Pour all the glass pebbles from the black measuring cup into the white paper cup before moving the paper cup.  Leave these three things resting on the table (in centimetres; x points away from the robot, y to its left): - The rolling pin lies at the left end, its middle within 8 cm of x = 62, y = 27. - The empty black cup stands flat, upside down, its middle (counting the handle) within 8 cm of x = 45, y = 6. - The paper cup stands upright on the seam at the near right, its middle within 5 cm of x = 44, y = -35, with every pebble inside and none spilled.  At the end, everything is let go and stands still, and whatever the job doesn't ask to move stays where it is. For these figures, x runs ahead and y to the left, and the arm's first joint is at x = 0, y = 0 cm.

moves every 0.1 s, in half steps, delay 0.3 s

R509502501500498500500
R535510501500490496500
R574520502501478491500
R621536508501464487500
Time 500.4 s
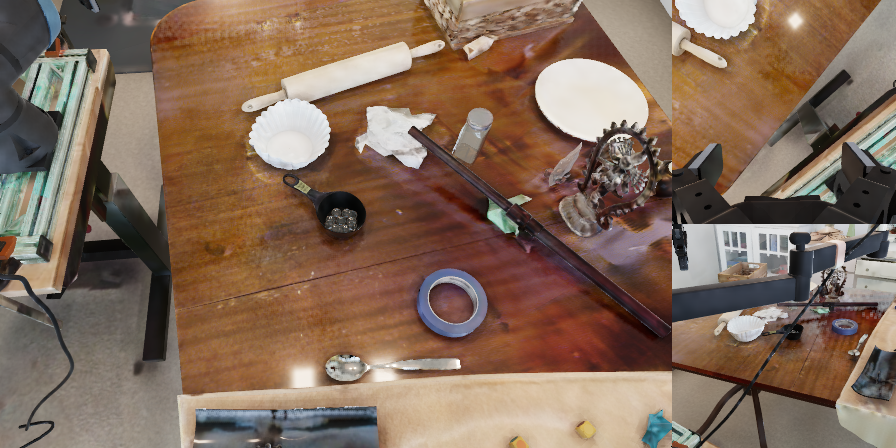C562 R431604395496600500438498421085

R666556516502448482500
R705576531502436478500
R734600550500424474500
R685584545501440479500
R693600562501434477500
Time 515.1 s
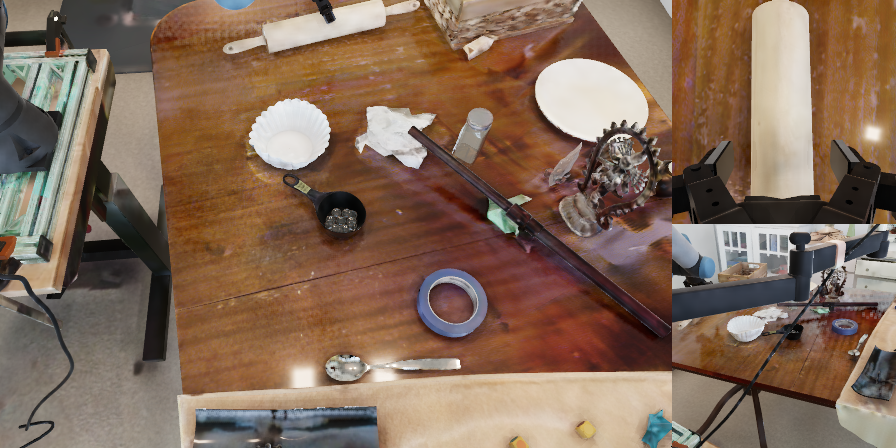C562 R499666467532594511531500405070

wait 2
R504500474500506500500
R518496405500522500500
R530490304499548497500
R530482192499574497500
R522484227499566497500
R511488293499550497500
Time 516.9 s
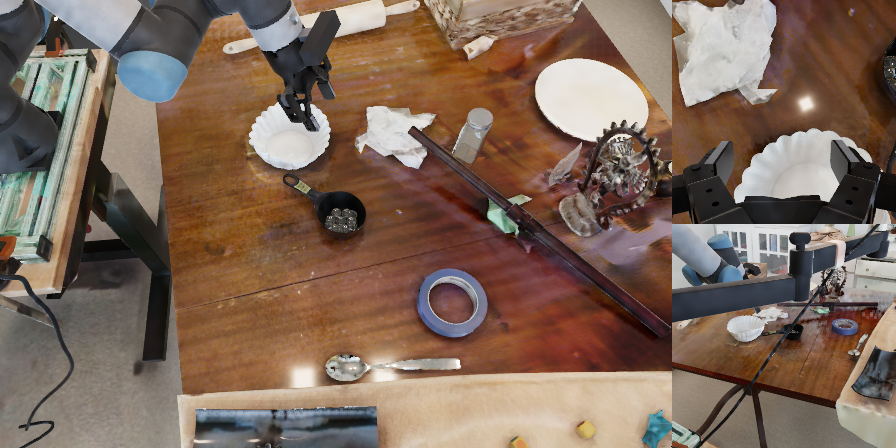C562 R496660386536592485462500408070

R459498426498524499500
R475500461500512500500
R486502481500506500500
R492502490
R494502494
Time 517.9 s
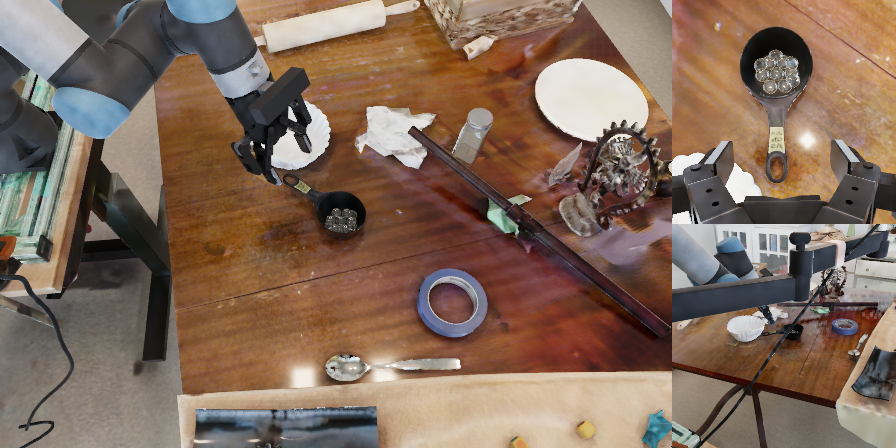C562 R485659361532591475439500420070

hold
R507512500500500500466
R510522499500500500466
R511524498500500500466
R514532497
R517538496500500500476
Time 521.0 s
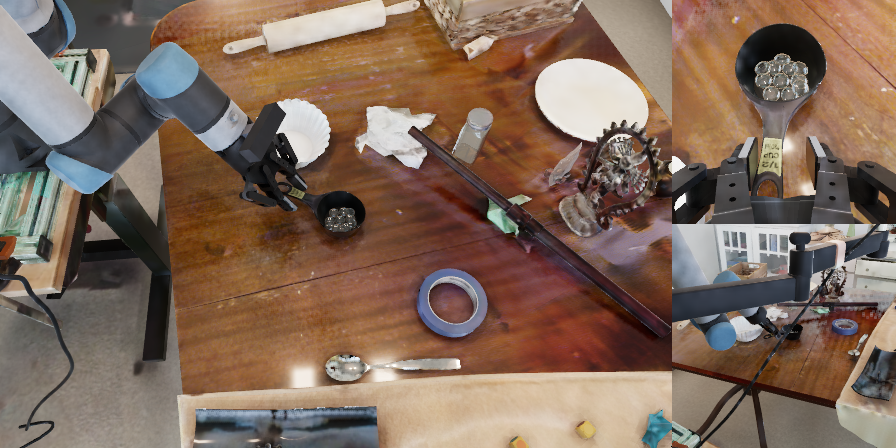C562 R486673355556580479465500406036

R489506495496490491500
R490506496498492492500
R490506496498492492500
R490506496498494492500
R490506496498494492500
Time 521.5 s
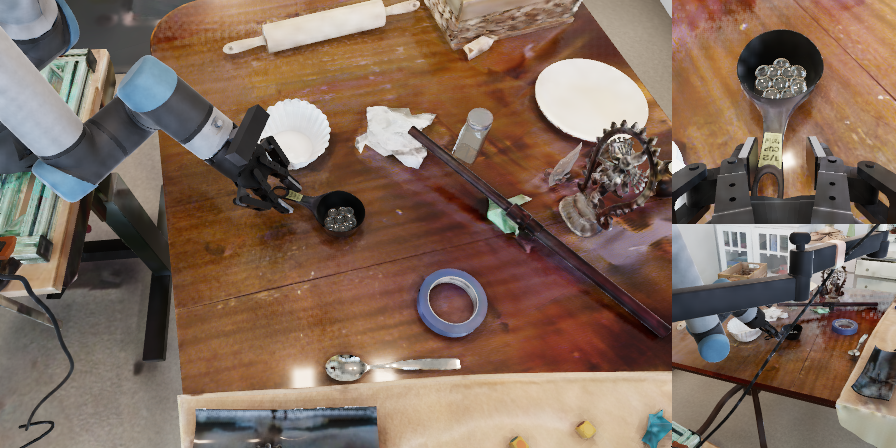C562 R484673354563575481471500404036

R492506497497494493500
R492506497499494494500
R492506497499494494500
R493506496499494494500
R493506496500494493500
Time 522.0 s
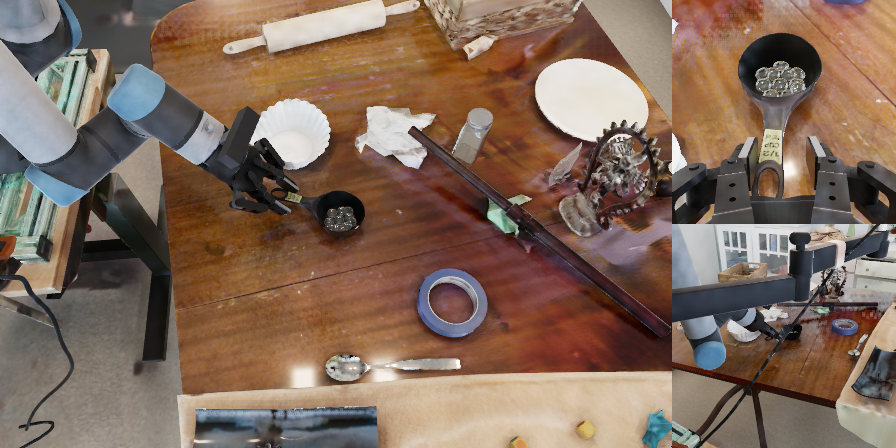C562 R483673354567572483475500403036

R492506495500494493500
R490506496498494492500
R492506497500494493500
R494506498499494494500
R496506500
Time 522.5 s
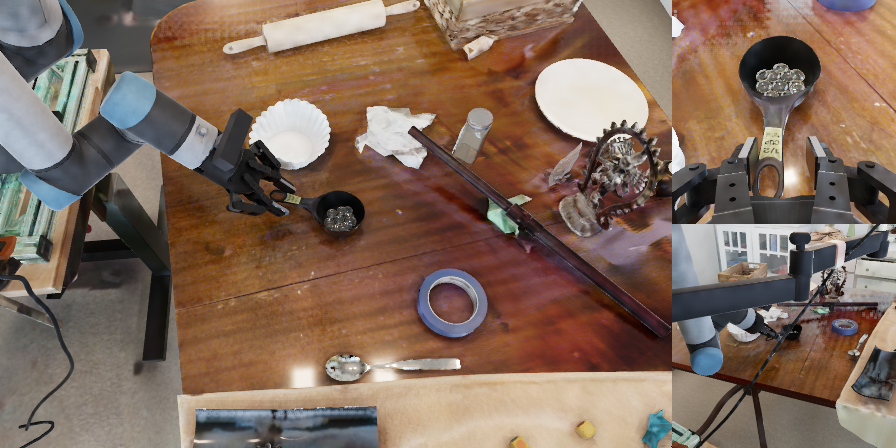C562 R482673353571569484478500402036

R498506499
R498506499
R498506499
R498506499
R498504499
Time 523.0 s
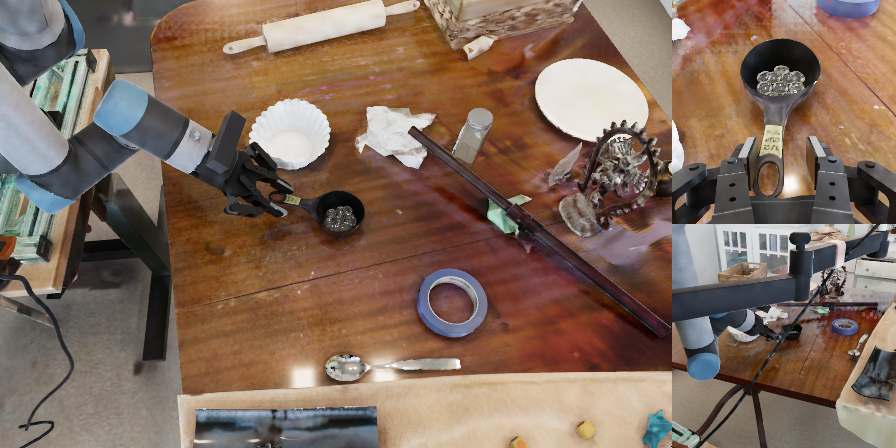C562 R481673353573566486481500402036

R500504500
hold
hold
hold
hold
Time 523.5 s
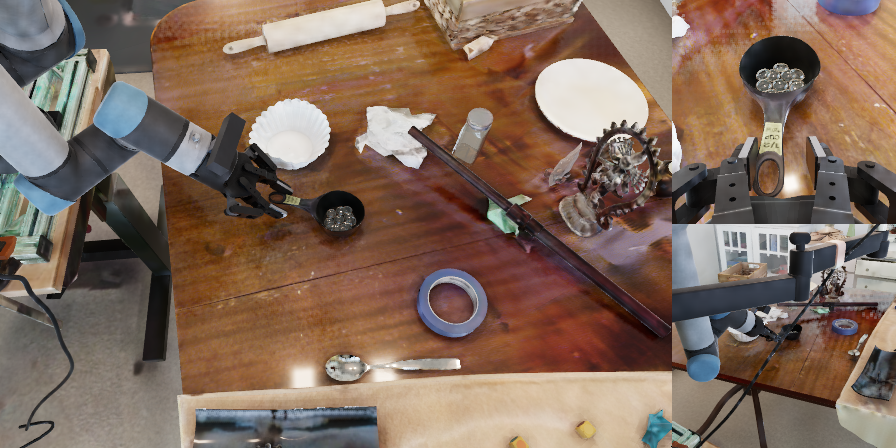C562 R481673353573567486481500402036

hold
R500498500500500500464
R500498500500500500464
R500498500500500500464
hold
R500496500500500500474
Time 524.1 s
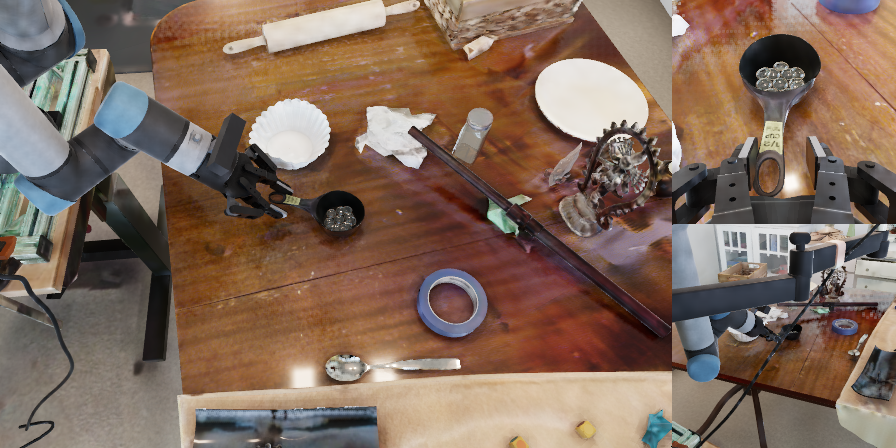C562 R481674353573567486481500402036

R500496500500500500481
R500484500500500500481
R500472500500500500481
R500470500
R500464500
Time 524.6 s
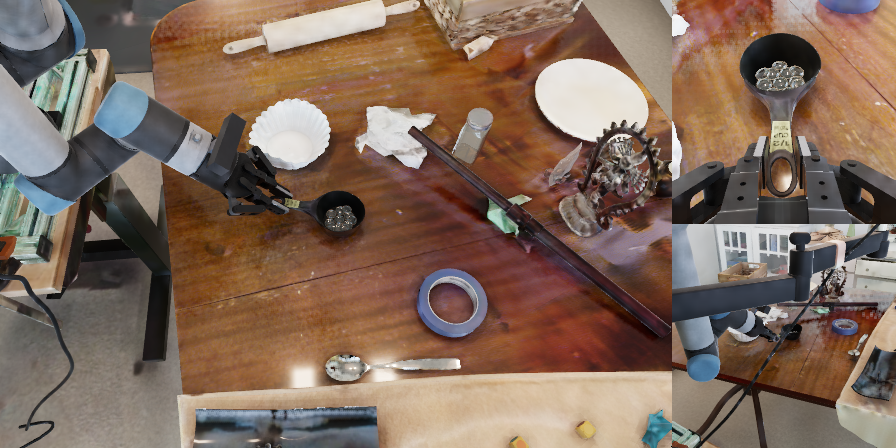C562 R481674353573567486481500402020

R500460500
R499462502
R499460502
R499458502
R499462502
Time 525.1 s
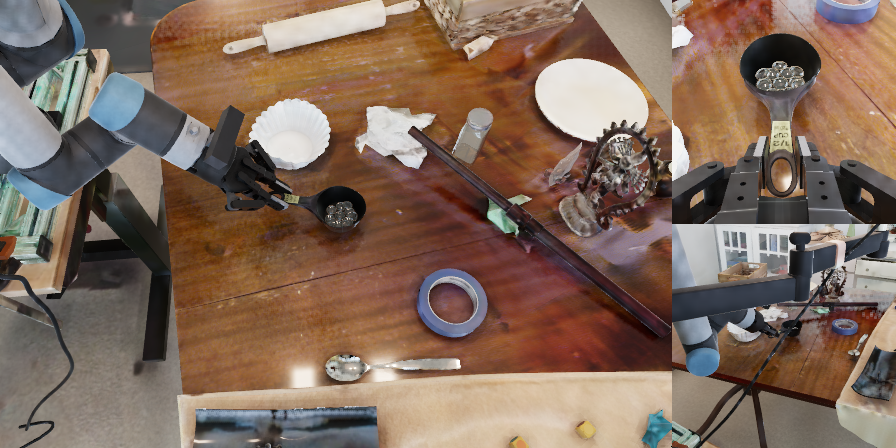C562 R481669353573567486481500402020

R499460502
R499458502
R499460502
R499470502
R500480500
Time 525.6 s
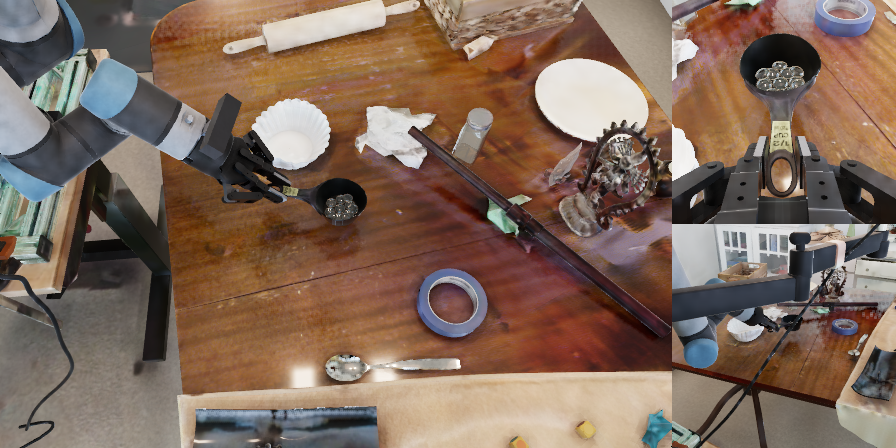C562 R481663353573567486481500402020

R500490500
R500494500
hold
hold
hold
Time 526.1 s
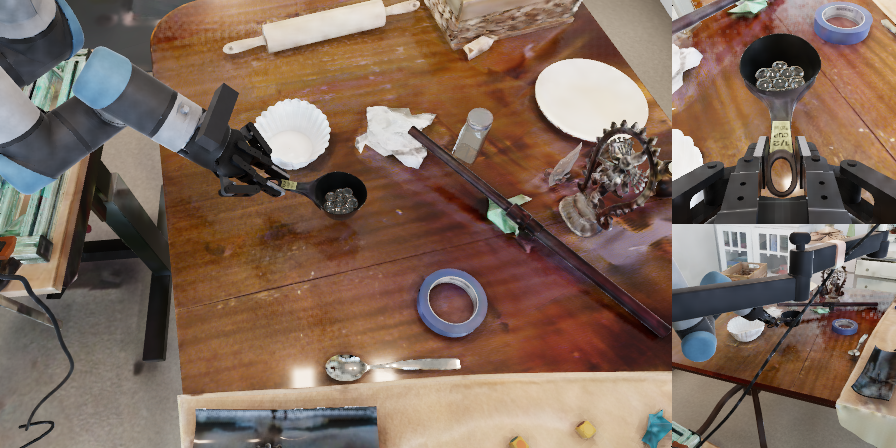C562 R481659353573567486481500402020

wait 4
R501500498498498503490
R504500498497496508490
R506498499495492511490
R506494499495486516490
R506490502494482520490
R504486505492478523490
R502480508492474528490
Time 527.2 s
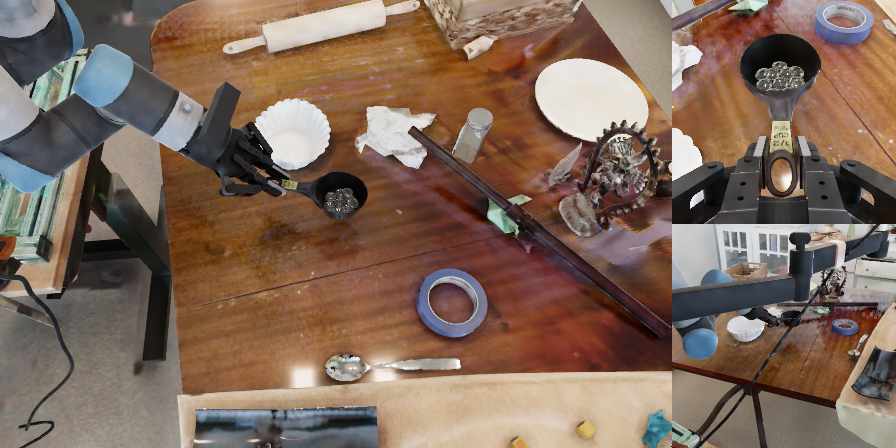C562 R481658353572568486482499402020

R497474512491470532490
R491468518490466534490
R485460524492462535490
R476452530492460535490
R467446536494458536490
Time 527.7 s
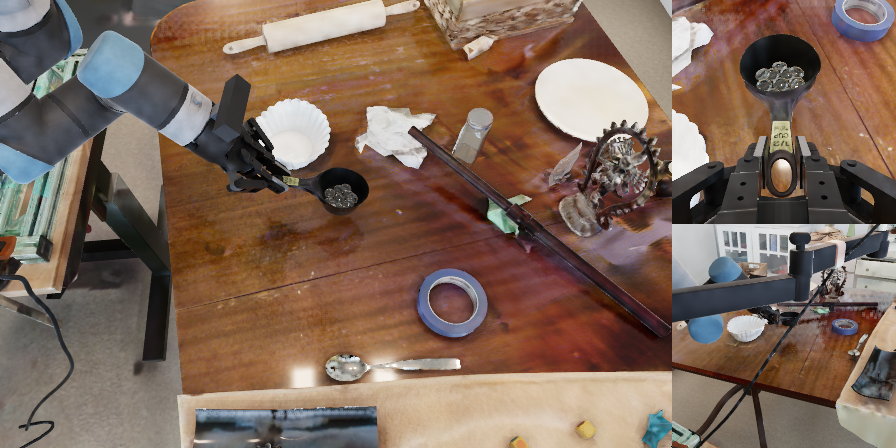C562 R482656353563577492495494400020

R459440542494456536490
R450434549495454535490
R442430553496454536490
R436426556498454532490
R432426559499456531490
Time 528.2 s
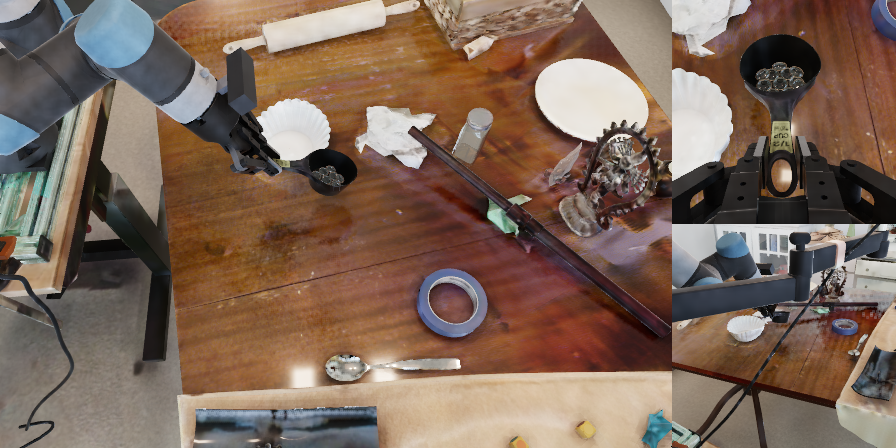C562 R478649358548588500517491402020

R430428557501458529490
R431430556501462524490
R433436552500466522490
R439444547503470518490
R449454539502476515490
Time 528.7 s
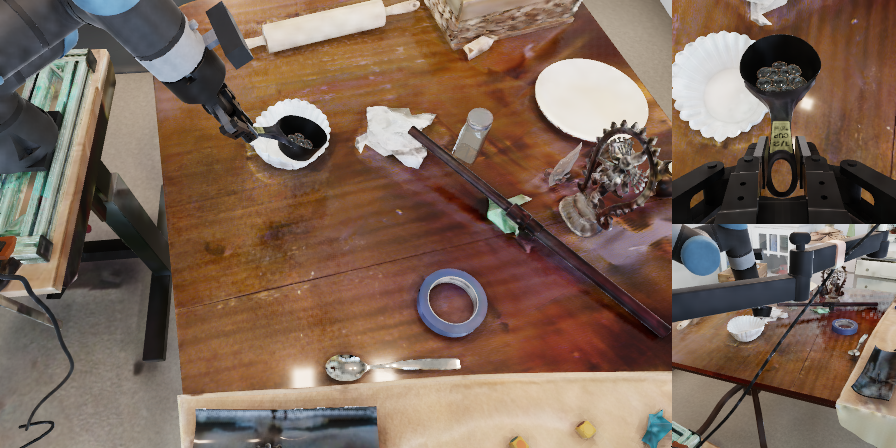C562 R469639366532594508541494409020

R463468528501482510490
R477480518500490507490
R486488510501494503490
R494494506
R497496501
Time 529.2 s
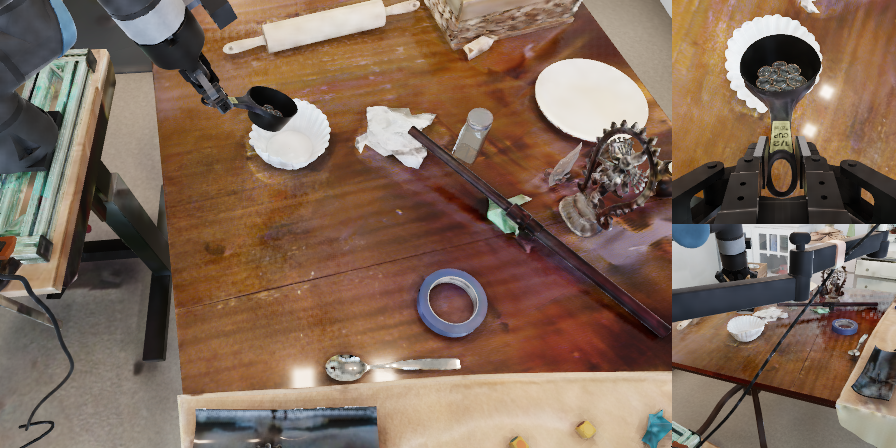C562 R460631373521597513554499416020

R500498500
hold
hold
hold
R507506504491500513490
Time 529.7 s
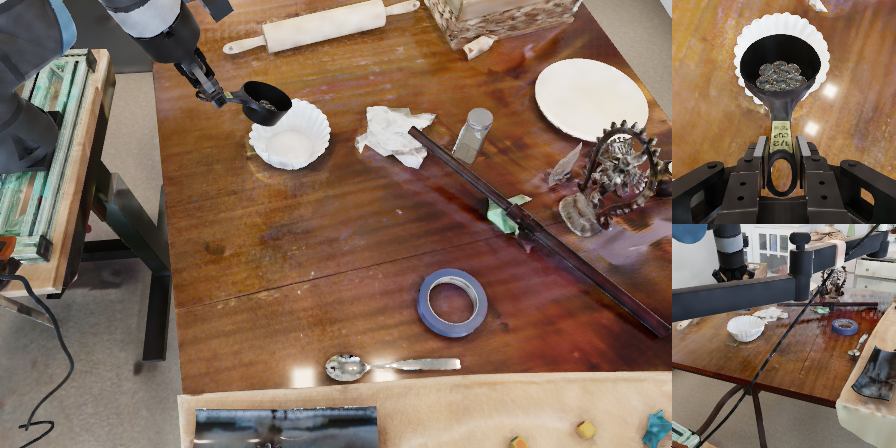C562 R459629374520597513555500417020

R515512510483500527490
R522518514472500539490
R527522517467502548490
R529522518465502551490
R530524519462502552490
R532524520466500549490
R533524523467500548490
R533524523470500543490
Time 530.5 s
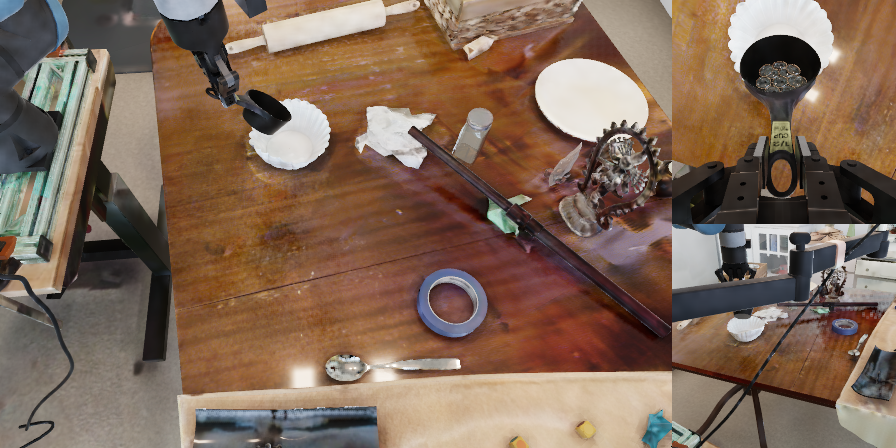C562 R462631375501600501555500417020

R534524524474500538490
R534524524475500536490
R534522524476500534490
R536520525476498534490
R536516525476498534490
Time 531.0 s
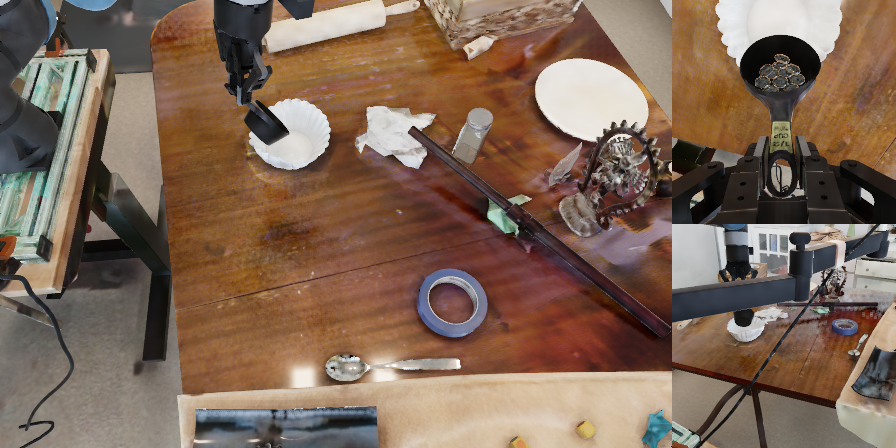C562 R467634379478596485555499416020

R538514526476498534490
R538512526476500537490
R538510526476500537490
R539510528476500537490
R529508521482500529490
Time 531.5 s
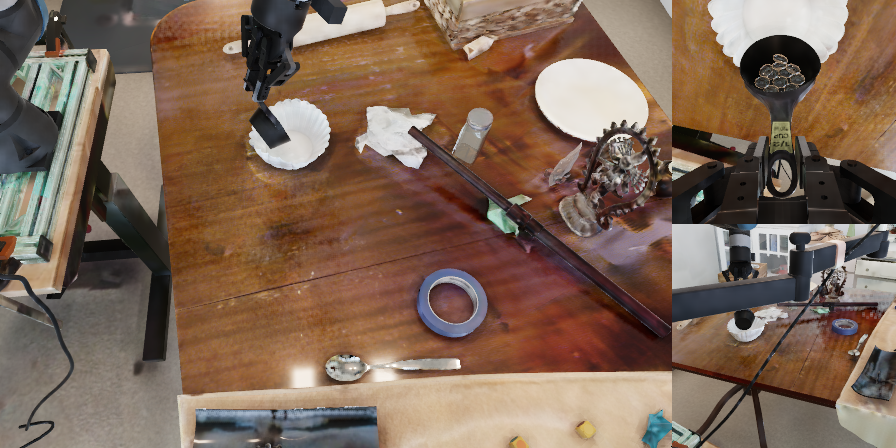C562 R472636382462589474555499417020

R530508519481498526490
R530510519481498526490
R534510522479498529490
R536510525478500531490
R538510526478500534490
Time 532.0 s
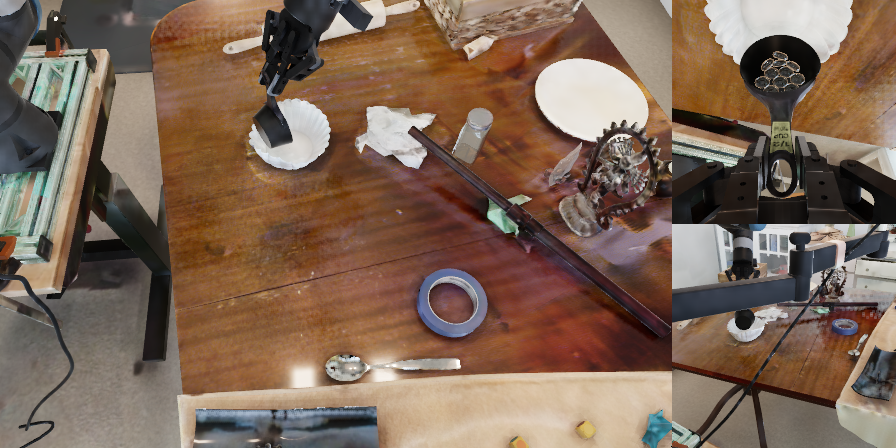C562 R478637386448578465555499417020

R539510528478500534490
R529510521483500527490
R529510521483498527490
R529510521481498526490
R524510518484498521490
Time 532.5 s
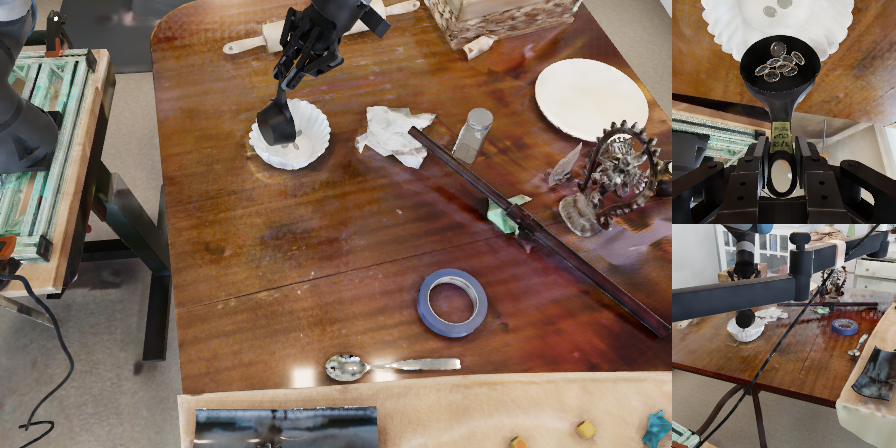C562 R483637389437565457555499417020

R524508518484498521490
R524506518486498522490
R524504518486500522490
R526498519485500524490
R528492520484500525490
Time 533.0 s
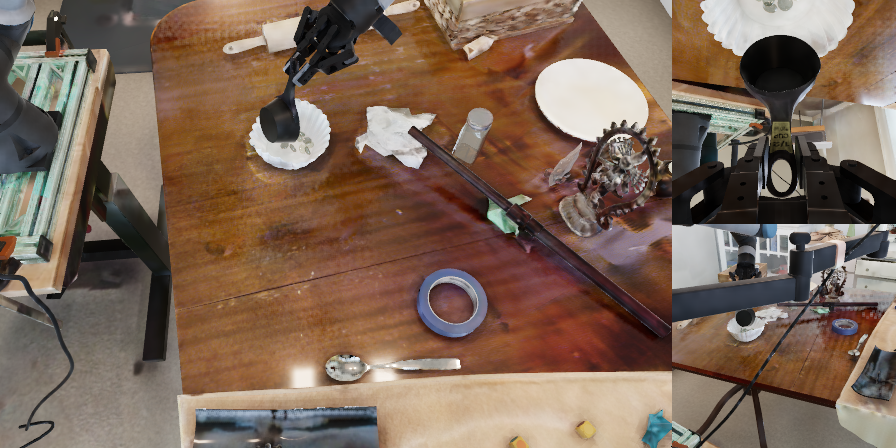C562 R487638392430553452555499417020

R529486518483498527490
R529478518483498527490
R528474520483498527490
R528472520481498526490
R521480516485498519490
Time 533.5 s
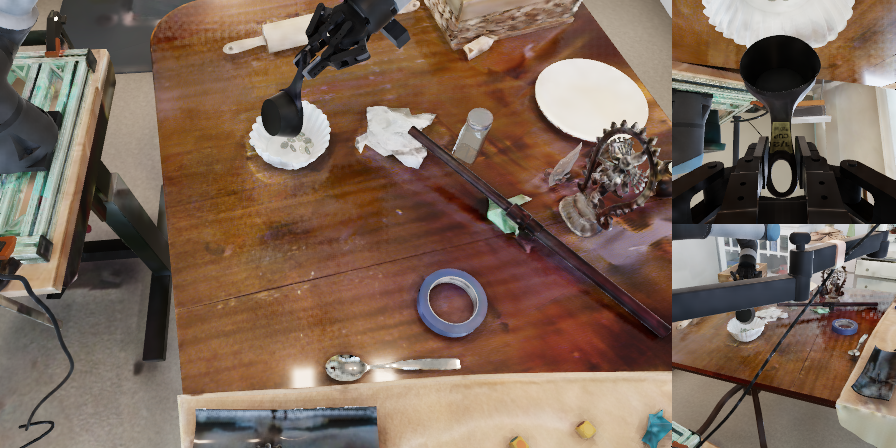C562 R491636394424540449555499417020

R514488511491498513490
R507496507495500508490
R505502503
R503506502
R502508501
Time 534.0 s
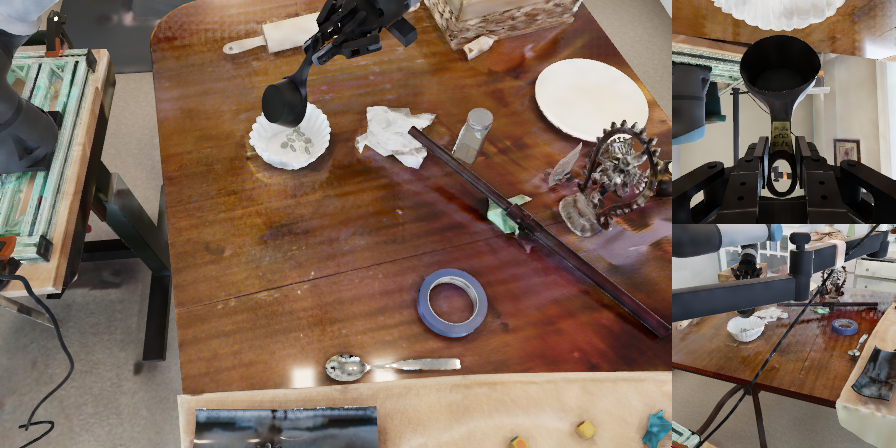C562 R494631397420528446556499417020

R501508503
R499506502
R499504502
hold
hold
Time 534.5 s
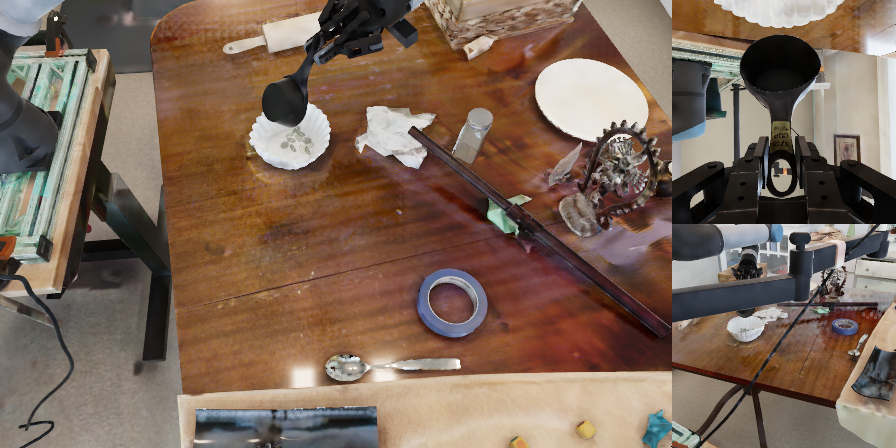C562 R495631397420526446556499417020

hold
hold
R497500501
R487500506
R470502514
R447506523
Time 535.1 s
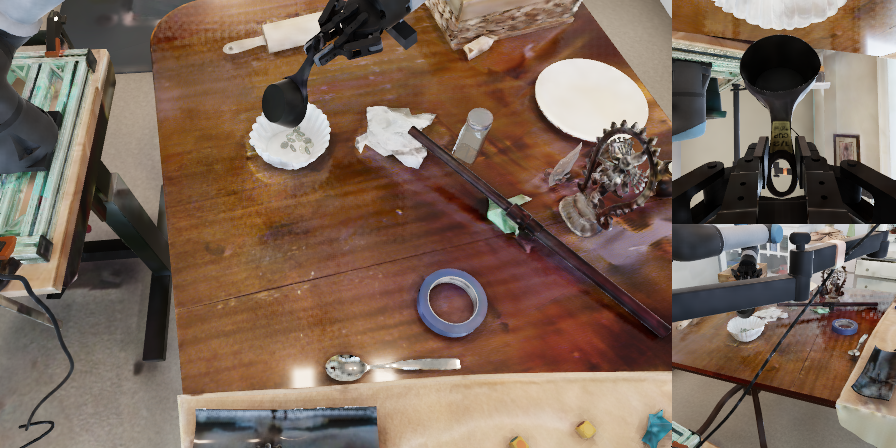C562 R495632397420525446556499417020

R422508533
R395514538
R372518541
R351522540
R338526539
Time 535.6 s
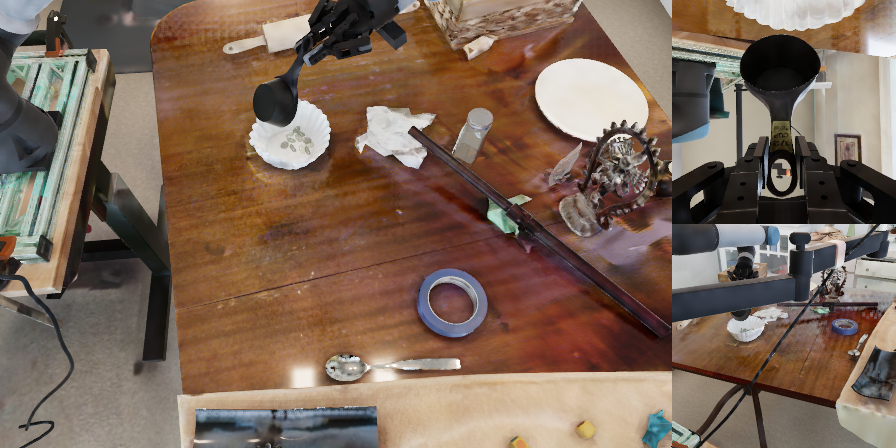C562 R489634400420525446556500417020

R334526534
R340526528
R357522523
R390516515
R427508510
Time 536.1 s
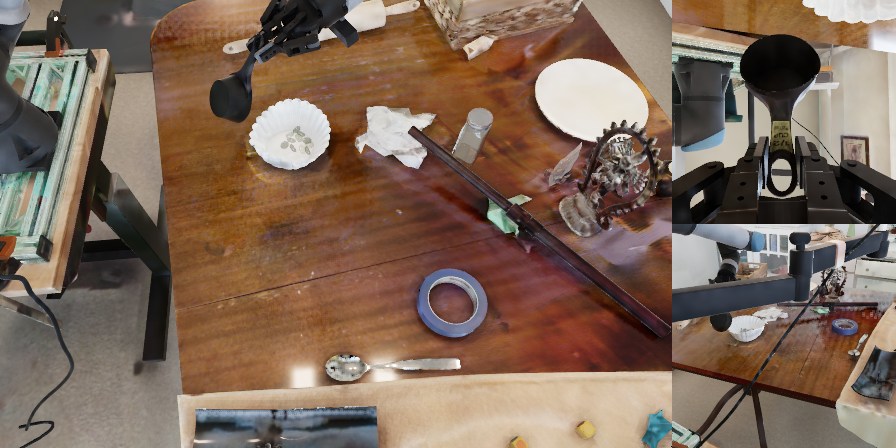C562 R468638406420525446556500417020

R456502505
R479498503
R490496501
R497496501
R500494500
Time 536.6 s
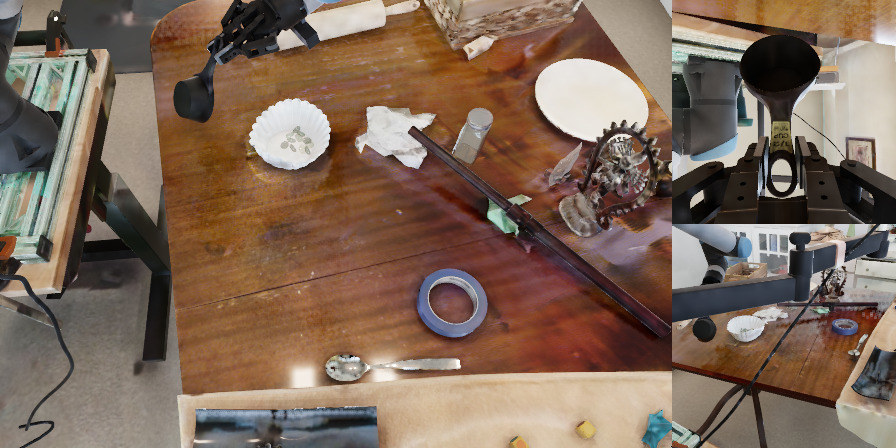C562 R452641408420525446556500417020

R500494500
R500496500
hold
hold
hold
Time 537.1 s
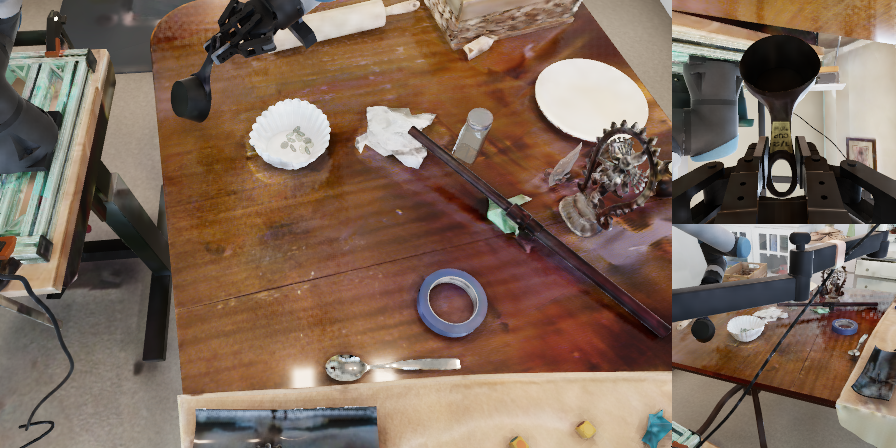C562 R451641408420526446556499417020

R505512503
R508522505
R510526506
R513534509
R515540510
R513538509
R515542510
R515544510
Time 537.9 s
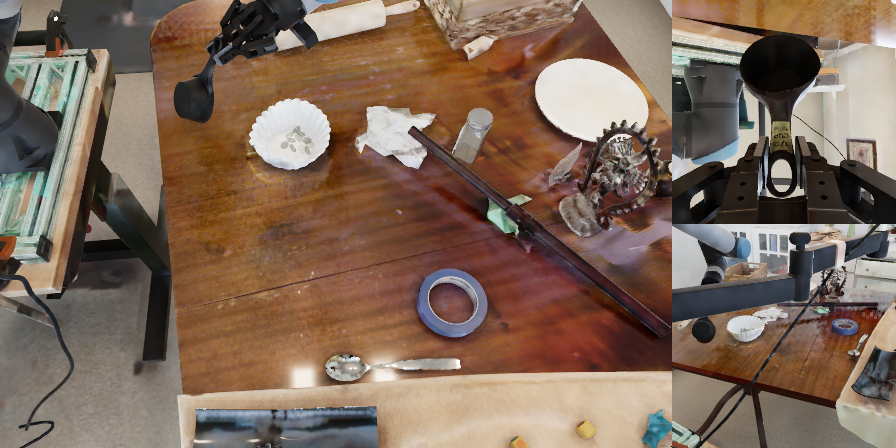C562 R452643409420526446556499417020

R515540507
R520540510
R523540512502502501490
R520534513
R524532515503502499490
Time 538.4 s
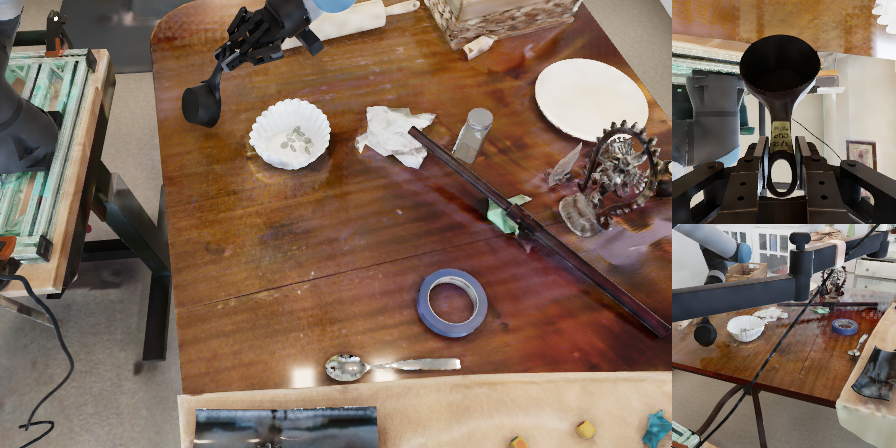C562 R454648410420526446556499417020

R527532517504502498490
R525528516
R527530517506500494490
R530532519508500491490
R527528517508500491490
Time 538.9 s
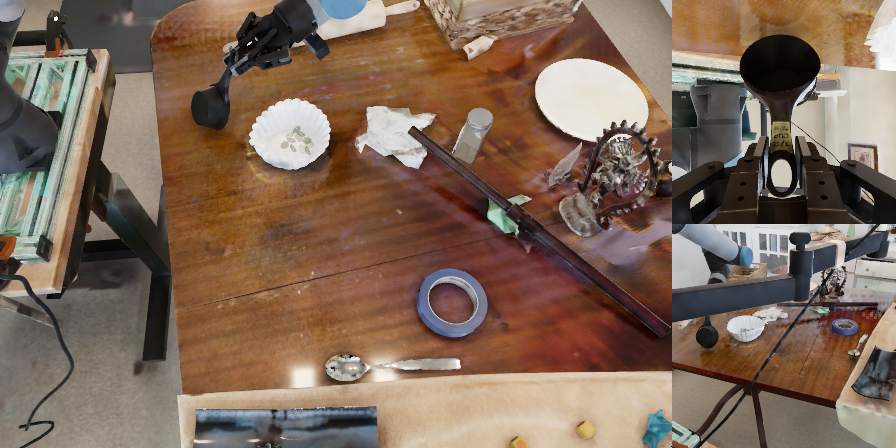C562 R457652412420527447555499416020

R527532517508500488490
R529536518508500488490
R525532516506500490490
R525536516506500490490
R527540517509500489490
